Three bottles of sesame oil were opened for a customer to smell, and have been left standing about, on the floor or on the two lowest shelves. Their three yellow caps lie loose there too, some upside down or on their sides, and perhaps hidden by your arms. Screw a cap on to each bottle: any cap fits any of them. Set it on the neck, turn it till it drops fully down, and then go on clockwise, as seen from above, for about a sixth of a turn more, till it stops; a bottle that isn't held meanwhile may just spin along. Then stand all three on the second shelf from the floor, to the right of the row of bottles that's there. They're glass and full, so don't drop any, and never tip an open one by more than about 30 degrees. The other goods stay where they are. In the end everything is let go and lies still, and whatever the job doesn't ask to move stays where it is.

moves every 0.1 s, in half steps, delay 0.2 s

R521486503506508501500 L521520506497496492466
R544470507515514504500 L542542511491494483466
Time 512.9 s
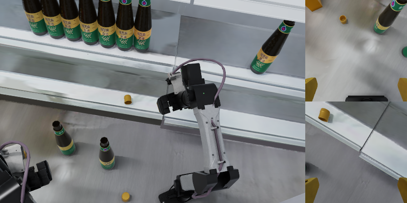C557 R542702380477586546591502541094 L421702303477585547589499545094

R539472505513512504500 L536536508493492485484
R541460501519512503500 L536536506493486485500
R543452501523512504500 L546544506491484485500
R553442501527516504500 L556554509489482482500
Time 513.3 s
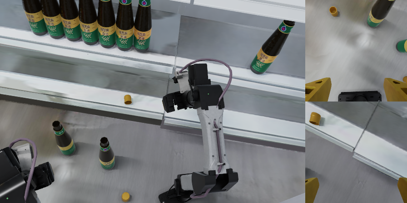C557 R548700381482585550594501533094 L428708305484589543589495545061

R555436499529516503500 L554556509487476484500
R553432499531516503500 L554556507485474486500
R551430499533516501500 L554556505485472486500
R532444497526508500500 L535540504490474491500
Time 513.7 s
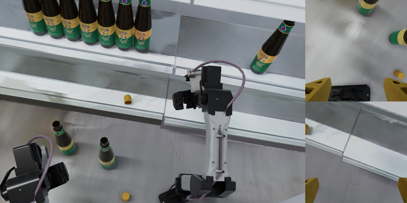C557 R559694382489578561598498521094 L440718306493594534588490547061

R534444496524508500500 L535540504491474493500
R540440499526512500500 L544546507491476493500
R549432502530516499500 L556556505486476492500
R532442499524510498500 L539542503489476494500
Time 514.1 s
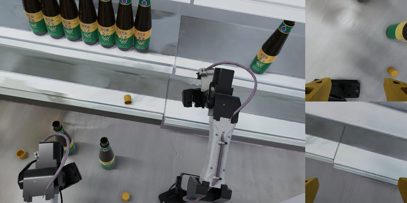C557 R566689382494573568599496512094 L448724306495596528584489553061

R535442500524508498500 L541540503489476496500
R542438507528510497500 L549546504489476496500
R552432509530514495500 L559552502487476496500
R534446506524508496500 L543540501489478498500
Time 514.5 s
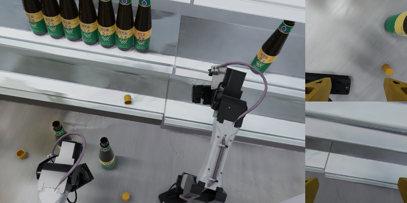C557 R574683384502565576600495501094 L457732306497598520580490559061

R537448512522510498500 L543540501489476498500
R546446519524512498500 L553544499489476498500
R559440524526516498500 L562552497487476498500
R542454517520510501500 L546540496490478500500
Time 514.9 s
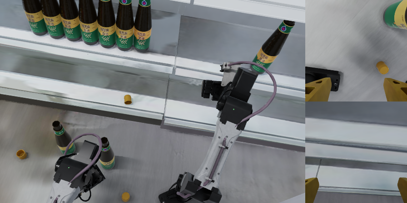C557 R584676386512555583599492490094 L468739306498599512576493565061

R542456517521512503500 L548538494492476499500
R548448520525514502500 L558542494494474499500
R561444524527518504500 L568550492489474498500
R545456517521512505500 L547540492490476500500
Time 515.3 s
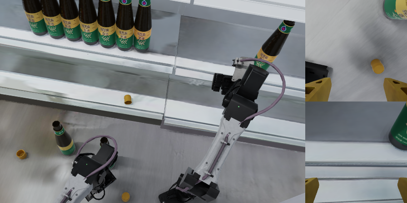C557 R592671390520547586598491482094 L476745306498600508571496570061

R545456517521512505500 L549540488492474499500
R547452516523512504500 L555540487493476497500
R549450516525512502500 L556542486491478497500
R543458513521510505500 L546538486492478499500
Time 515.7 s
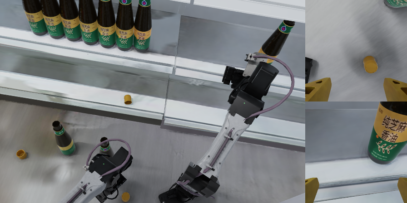C557 R603665394529537588596494471094 L487752305498600504564498577061

R524468508515506504500 L531524489494482499500
R519470505513504504500 L524520488494486499500
R519466505514504502500 L525520490496488499500
R521464503514504502500 L525522490496490499500
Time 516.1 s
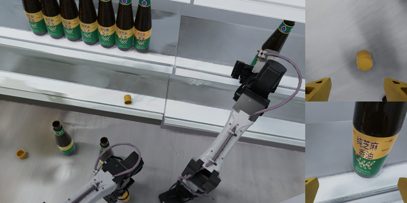C557 R609663396533532589594497466094 L493756304497600502557500582061

R517468503514504502500 L520520488494490501500
R515468504512502500500 L518518489494492501500
R514470502512502500500 L519516491496492499500
R515474504510502500500 L521514492496494499500
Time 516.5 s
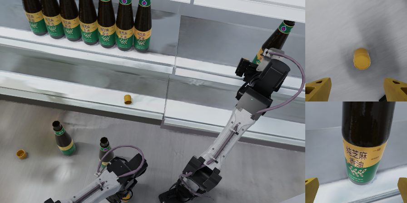C557 R613661397536528589593498463094 L496759304497600501554501584061

R515472504513502502500 L519514491496494499500
R508474501511502502500 L515512491496496499500
R504476499508500501500 L511508494
R500476498508500501500 L507506495
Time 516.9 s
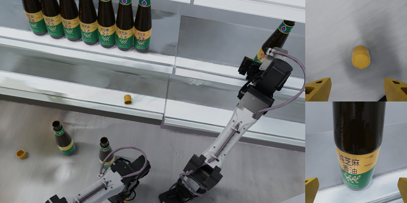C557 R615660398537526589592499462094 L498760303497600500552502585061

R500476498508500499500 L507506495
R500476498508500499500 L507506495
R500478498506500499500 L507506495
R499480496 L505504495
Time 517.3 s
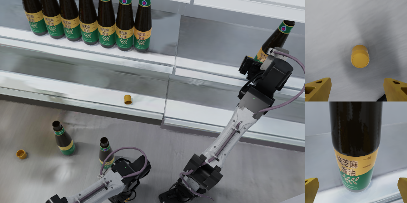C557 R616659398538525589592500461094 L499761303497600500552502586061

R500488498 L501502496
hold
hold
hold
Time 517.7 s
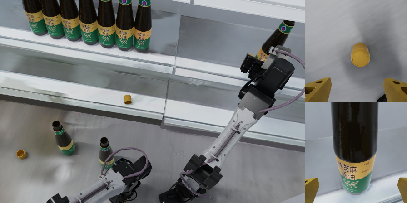C557 R616656398538523590592501461094 L500761303498600499551502586061

R489502494500508500500 L501514506
R477504486502516500500 L502526512
R485510493504524497500 L500542510
R492516503507528495500 L495548505
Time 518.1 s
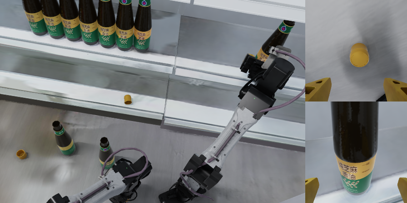C557 R615657398538523590592501461094 L500762303499600499551501586061

R518522521504526497500 L492546501
R534534533498520500500 L492538499
R539532536496514501500 L492530501
R531536539496508503500 L492522501
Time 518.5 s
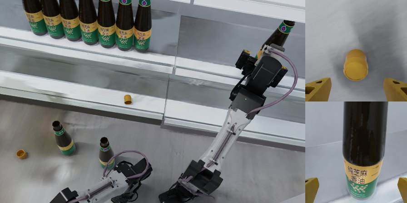C557 R614655401547515587588501452094 L501771304498600499551502586061

R517528526496506503500 L494512501
R511520518 L494512501
R509518519 L496512503
R510518521 L494514503
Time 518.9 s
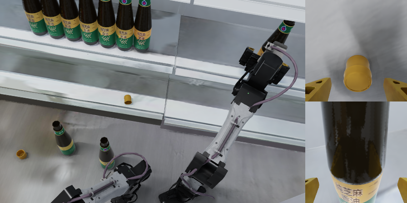C557 R618658405549516586587501450094 L501774304498600499551502586061

R510514521 L494512503
R507506519 L494512503
R507500517 L494512501
R507496515501502496500 L494512501
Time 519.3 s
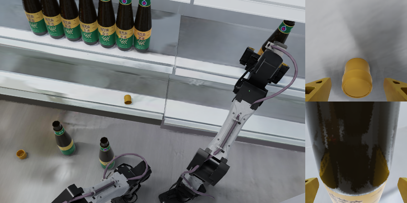C557 R620661408549518585587502450094 L501775304498600499551502586061

R502496512 L494508503
R499496506 L494504503
R496496503 L494502503
R496496503 L496502503
